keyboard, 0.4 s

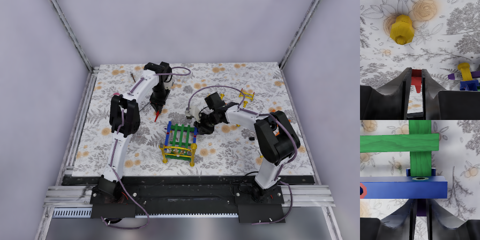R 82 913 473, -60 80 7, 16 4 99, 11. L -121 888 583, 2 100 0, 94 -2 -33, 13. Camera 949, -2 86 51, 100 2 0

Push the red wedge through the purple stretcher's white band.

R> x11 L> d30 f24 s4 k1 q2 j1 x13
